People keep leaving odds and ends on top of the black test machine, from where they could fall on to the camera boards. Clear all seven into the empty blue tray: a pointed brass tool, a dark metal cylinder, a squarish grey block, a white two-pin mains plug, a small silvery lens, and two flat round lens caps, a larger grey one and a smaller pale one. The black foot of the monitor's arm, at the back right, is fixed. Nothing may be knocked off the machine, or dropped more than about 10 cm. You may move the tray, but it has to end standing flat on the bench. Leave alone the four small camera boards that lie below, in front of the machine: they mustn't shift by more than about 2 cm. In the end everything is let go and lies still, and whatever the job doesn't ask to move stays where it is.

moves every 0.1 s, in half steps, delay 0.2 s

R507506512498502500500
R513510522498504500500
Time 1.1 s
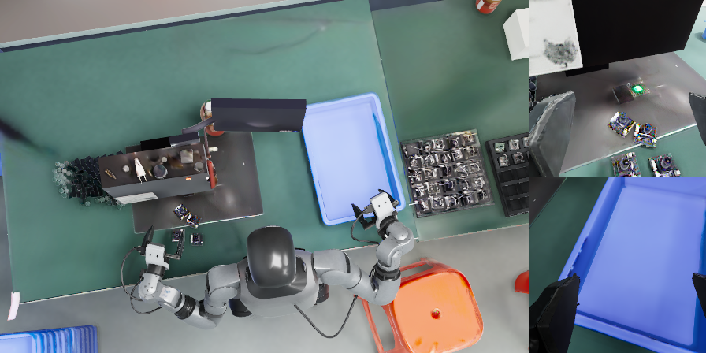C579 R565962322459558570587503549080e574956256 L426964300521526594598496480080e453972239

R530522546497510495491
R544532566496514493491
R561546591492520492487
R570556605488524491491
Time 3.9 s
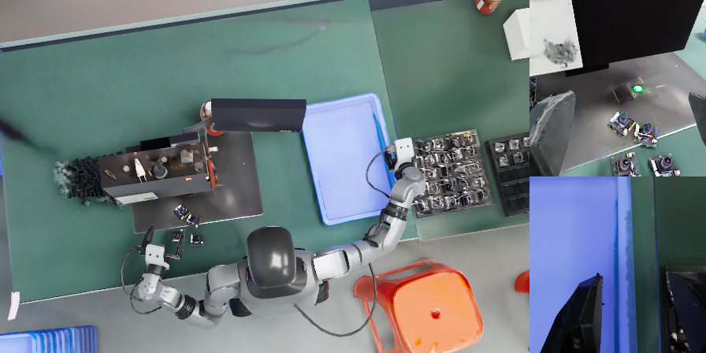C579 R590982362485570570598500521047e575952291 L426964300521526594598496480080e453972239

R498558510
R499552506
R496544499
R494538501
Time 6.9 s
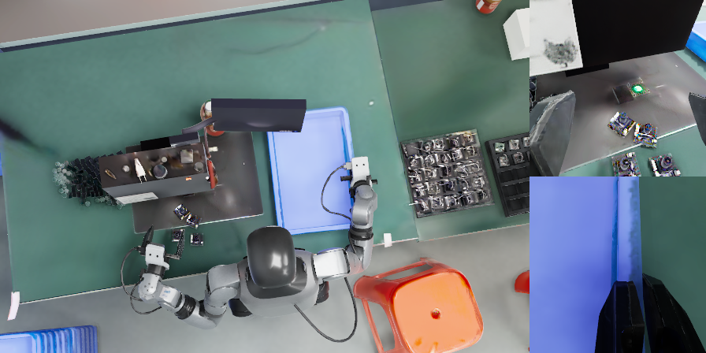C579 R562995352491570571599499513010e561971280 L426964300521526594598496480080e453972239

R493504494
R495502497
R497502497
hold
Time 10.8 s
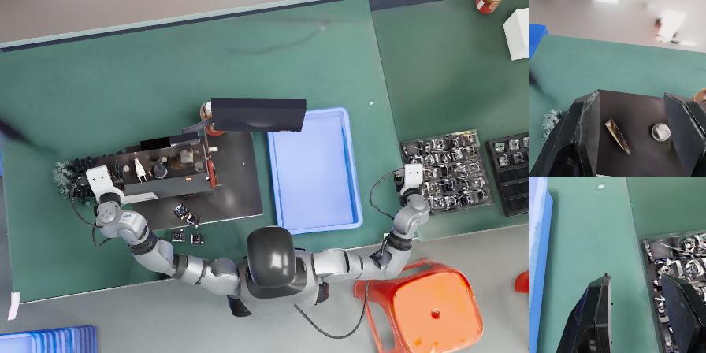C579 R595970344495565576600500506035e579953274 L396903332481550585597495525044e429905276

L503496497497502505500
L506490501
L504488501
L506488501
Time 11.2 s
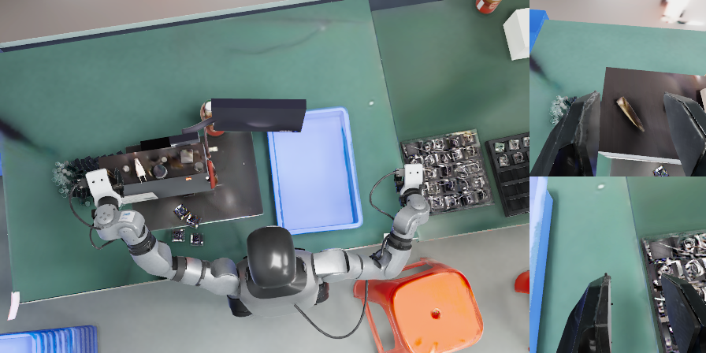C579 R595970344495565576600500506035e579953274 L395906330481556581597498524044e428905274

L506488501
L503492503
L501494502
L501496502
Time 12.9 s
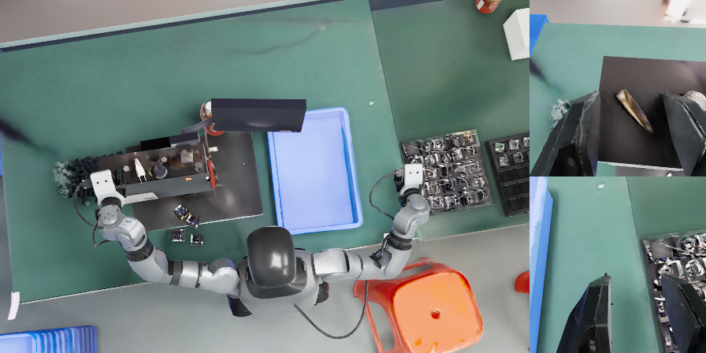C579 R594970344495565576600500506035e579953274 L395913331481553583597501522044e424913271

L499506496499498498470
L499506498499498498491
L499506498499498498493
L499504498499498498493
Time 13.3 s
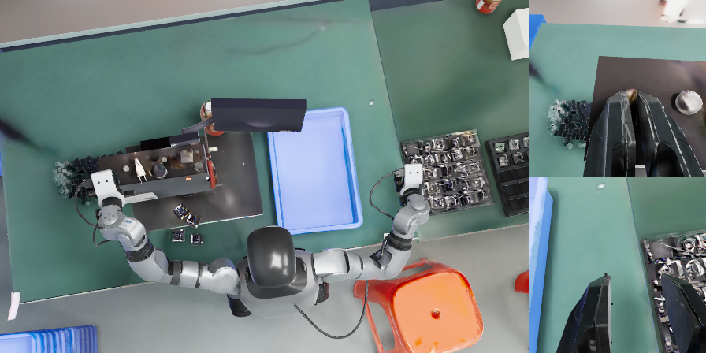C579 R594970344495565576600500506035e579953274 L396913332481553583598500522007e424913271

L499504498499500498493
L499504498
L499504498
L499504498
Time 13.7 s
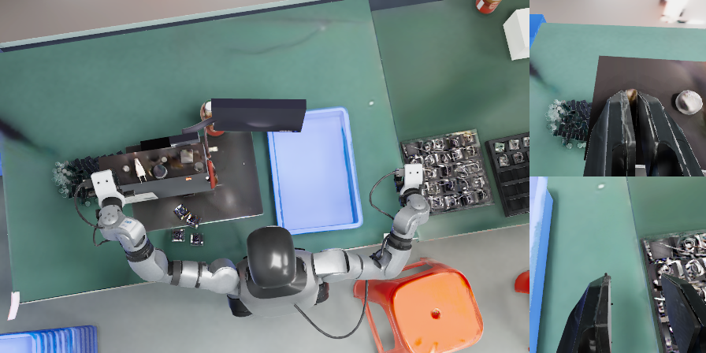C579 R594970344495565576600500506035e579953274 L396913331482553583598500522007e424913271

L499504498
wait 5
L498498500
L498494500500498500493
L498490500
L500484502503500503493
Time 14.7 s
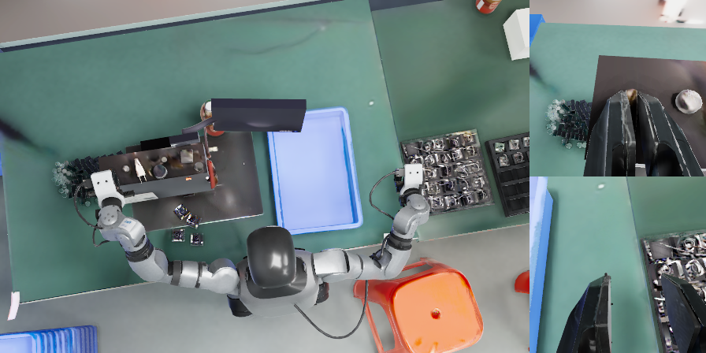C579 R594970344495565576600500506035e579953274 L396913331482553583598500522007e424913271

L500478502
L501470504507502504493
L501464504507502504493
L504460507509504506493
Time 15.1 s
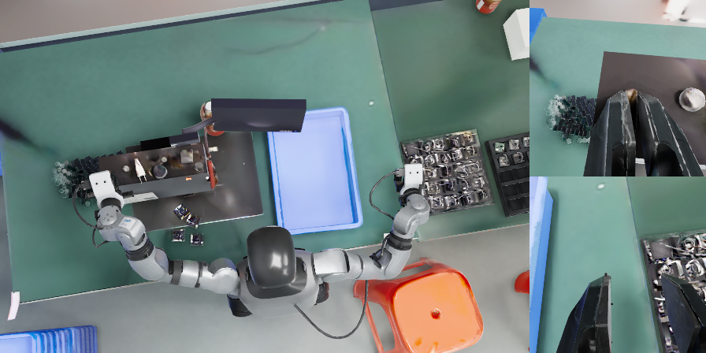C579 R594970344495565576600500506035e579953274 L395913330481554582597498524007e425912271

L504458507508504508493
L504458507508504508493
L517456508506510508493
L530456511504518509493
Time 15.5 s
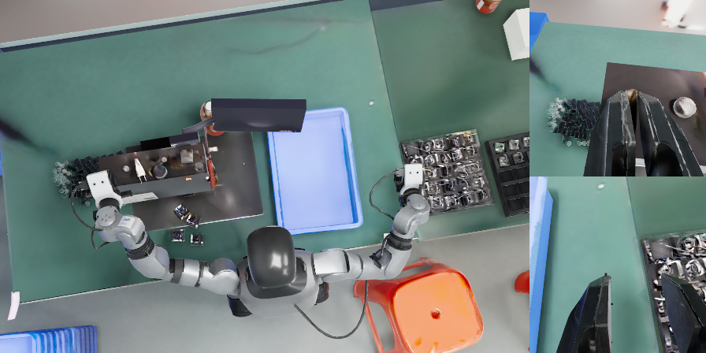C579 R594970344495565576600500506035e579953274 L395909330480552583597497525007e426909273

L578466519499540514493
L620476524496558518493
L657482523493570519493
L673484517491574519493
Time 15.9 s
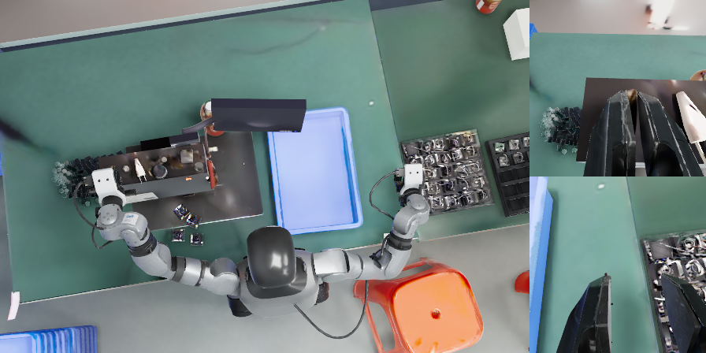C579 R594970344495565576600500506035e579953274 L403904332490552585599499512007e428907274

L681488510490574518493
L684490505490572518493e524466512
L679498502488564518493e530464520
L675508499486558517493
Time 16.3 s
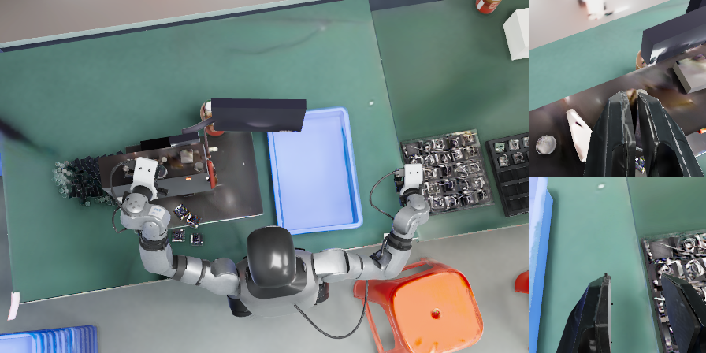C579 R594970344495565576600500506035e579953274 L430903336519559579596507472007e429905276

L667528505481552518493
L665532507484548515493
L661548508482544514493
L652558508481538510493
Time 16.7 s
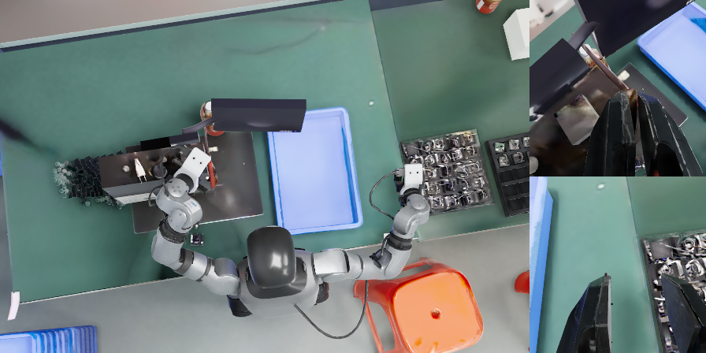C579 R594970344495565576600500506035e579953274 L460907337535571561580512441007e436899282

L645566506483536510493
L647568502486534509493
L640568500488532507493
L636570500490528506493
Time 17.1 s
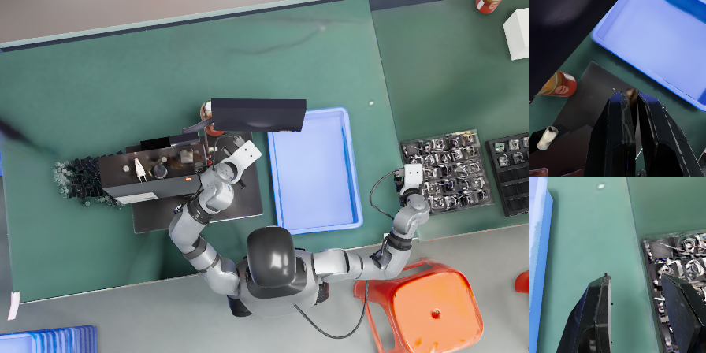C579 R594970344495565576600500506035e579953274 L486922340537583541563510423007e448898294

L630576498493526504493
L633578495496526501493e585526531
L623582492497522497493e578534525
L617590493499518498493
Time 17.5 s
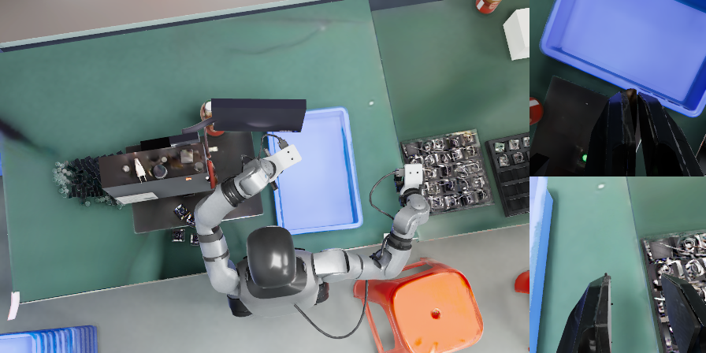C579 R594970344495565576600500506035e579953274 L508941338534591524547506412007e463904304

L609600483499520494493
L602600477502520490493
L574604473504518482493
L558608463505520479493
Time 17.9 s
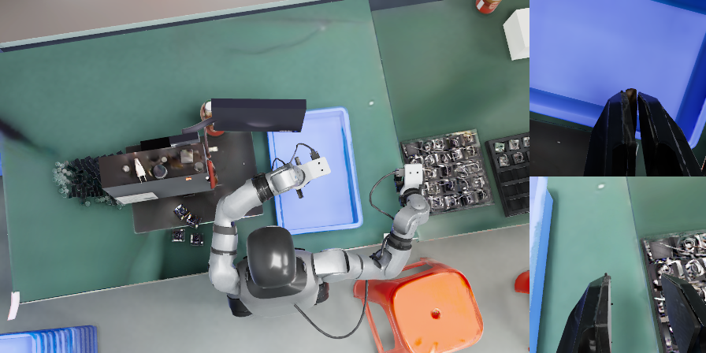C579 R594970344495565576600500506035e579953274 L526963334533594514534502406007e475915309

L532590460509518471493e459608517
L521570462514516468493e445602505
L523554481516512469493
L532548497517508473493
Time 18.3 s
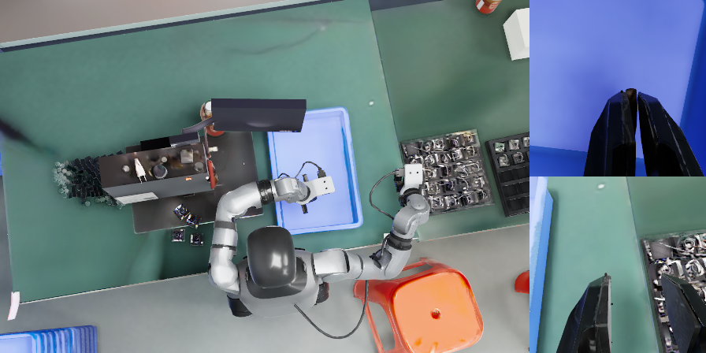C579 R594970344495565576600500506035e579953274 L531987325541591506524495403007e474933312

L535542510513504479493
L536534515510502484493
L534518520509500488493
L532508520507500489493
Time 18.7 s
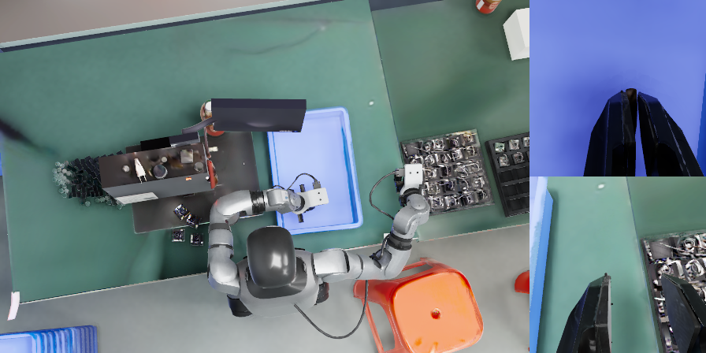C579 R594970344495565576600500506035e579953274 L532999322550587508520497402007e469946311

L524492518507500489493
L519486515506500491493
L512486509504500493514
L512486509503498495513
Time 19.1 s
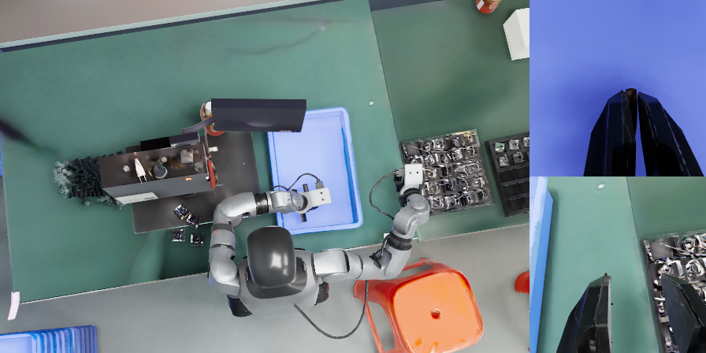C579 R594970344495565576600500506035e579953274 L535999323552585509520499402007e471948310

L513484505503500495509
L511486505
L512486503
L511486505
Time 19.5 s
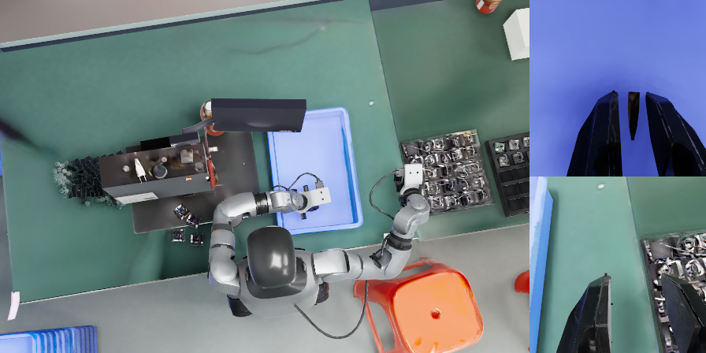C579 R594970344495565576600500506035e579953274 L535999324552585511520500402018e471948310

L509488504
L507490504
L504494501
hold
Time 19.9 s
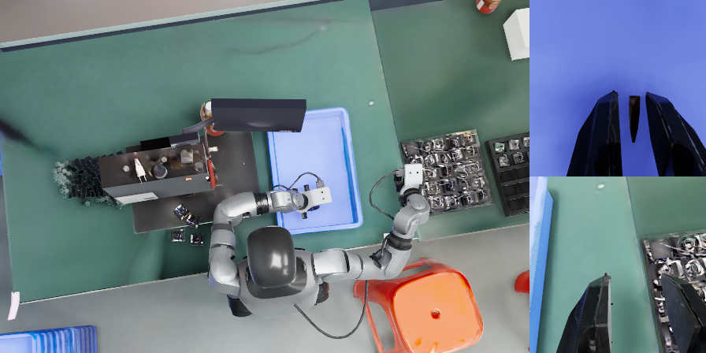C579 R594970344495565576600500506035e579953274 L536999324553584511520500402018e471948310

hold
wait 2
L496492499
L494482499
L489462495500500502500
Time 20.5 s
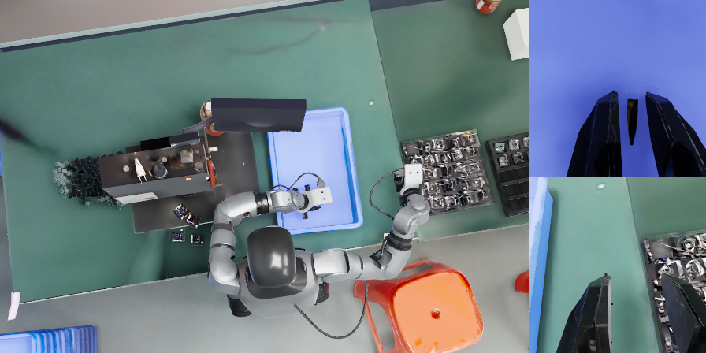C579 R594970344495565576600500506035e579953274 L536999324554583511520500402018e471947310

L480446497499498506500
L486414505497496514500
L494390517495494521500
L498380533492486523500
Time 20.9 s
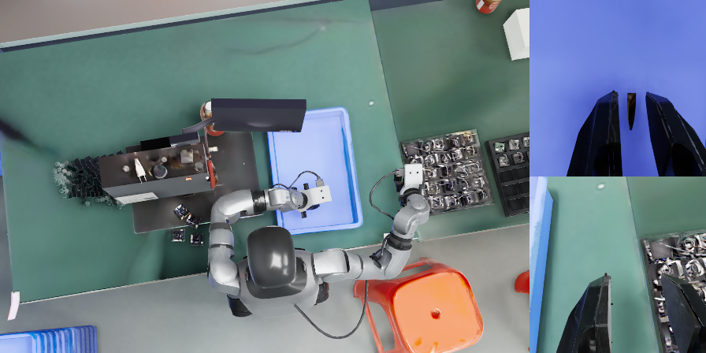C579 R594970344495565576600500506035e579953274 L535995324553584512520501402018e470942311

L494384542491480522500e561400486
L467378545492474517511
L437372549495472511511
L407372544499472504514
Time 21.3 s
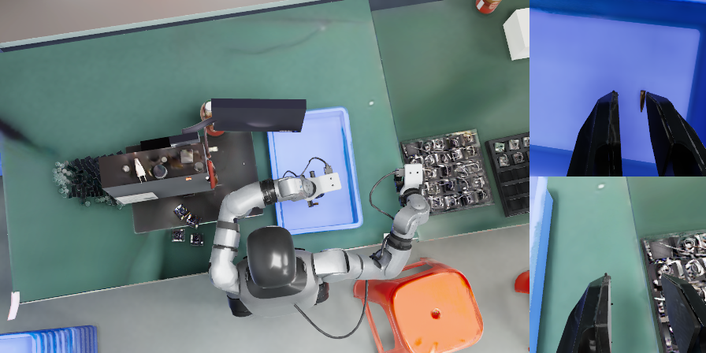C579 R594970344495565576600500506035e579953274 L535972330541590514525504403021e477925311

L398378531500476498508
L388386521504476493508
L386390514506478491505
L377394508509476490500e406444453
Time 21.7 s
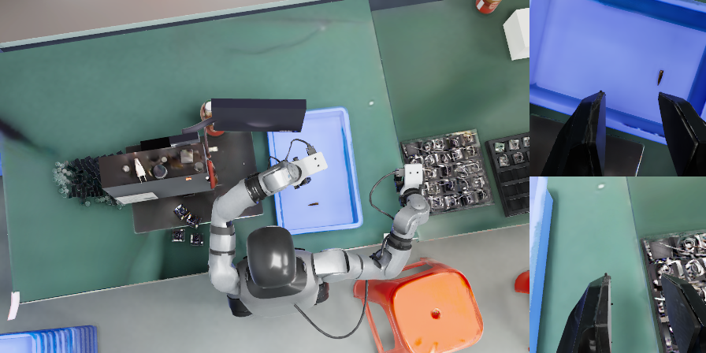C579 R594970344495565576600500506035e579953274 L521948338538590522539506408037e471909307

L374398503513476489500e412448440
L369408499513472487500
L365414497513470487500
L356420499516466485500
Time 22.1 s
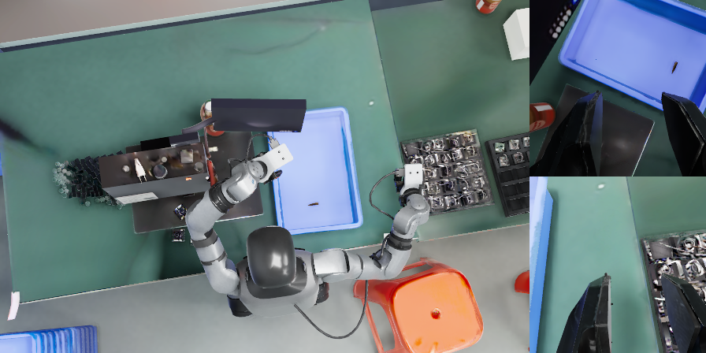C579 R594970344495565576600500506035e579953274 L500926339543584535552508415041e454899298

L353424498518464486500
L347438496516460483500
L338446498516456483500
L332468499514454483500
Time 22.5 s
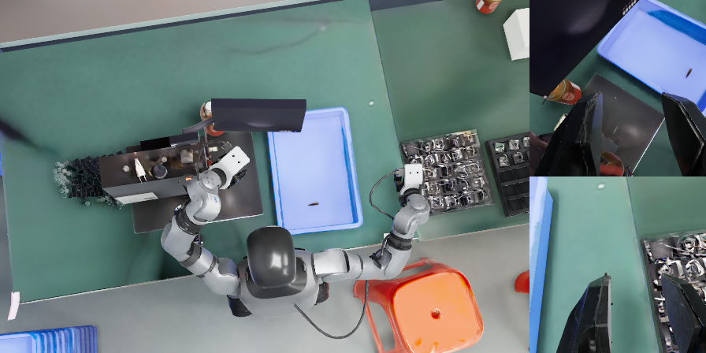C579 R594970344495565576600500506035e579953274 L476910336545573552568511427041e440897285

L323482501514448483500
L319498502512440482500
L319504502510436482500
L341510495506436483500
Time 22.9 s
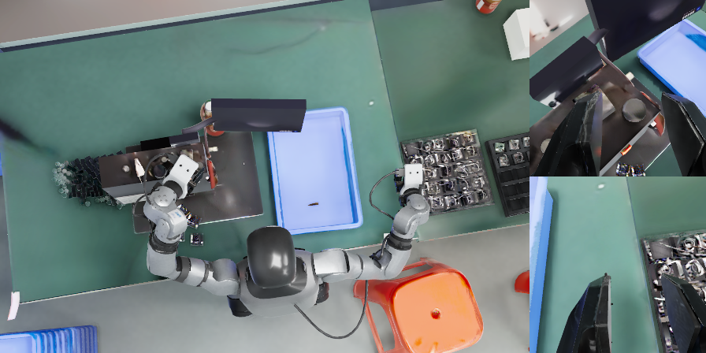C579 R594970344495565576600500506035e579953274 L448902334537560571585509448041e432900273

L359512489506438485500
L398514486500450490500
L425516486498462493500
L461510493497478497500
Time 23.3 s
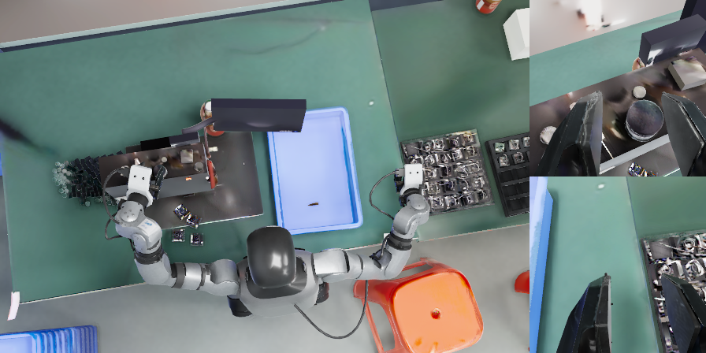C579 R594970344495565576600500506035e579953274 L423902332517551584598501480041e428905268

L476512498496486499500
L485510501494492499500
L489512502494496499500
L489512502494496501500
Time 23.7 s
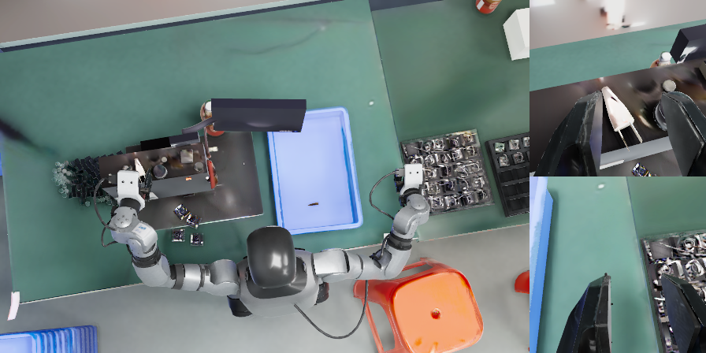C579 R594970344495565576600500506035e579953274 L417902331508550586600499491041e427906267

L493510502495496503500
L493510502496496501500
L496506501
hold
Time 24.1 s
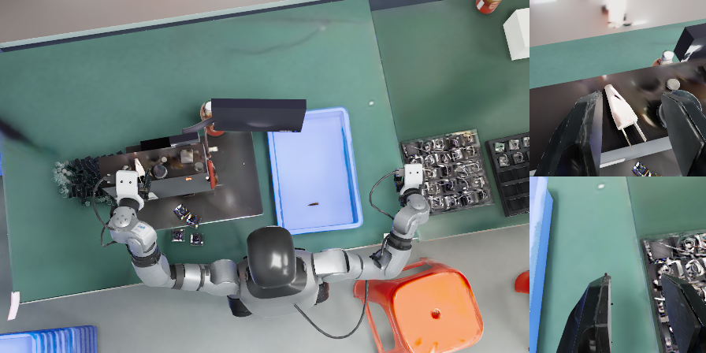C579 R594970344495565576600500506035e579953274 L416903331507551586600499492041e427906267

hold
hold
hold
L501506506498496501500
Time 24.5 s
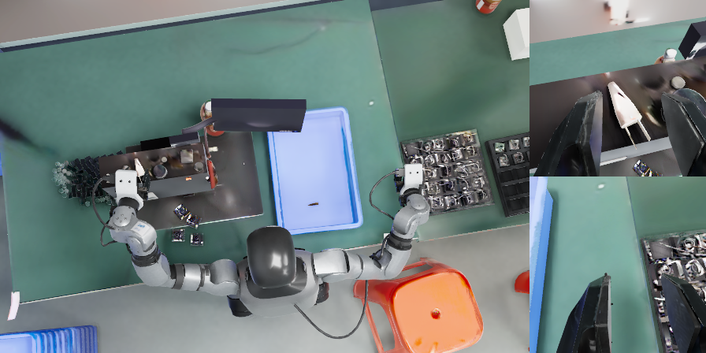C579 R594970344495565576600500506035e579953274 L416903331507552585600499493041e427906268

L499514512496490501500
L502526517492490498500
L508532516490492498500
L508530508490496500500
L508528502492500500500
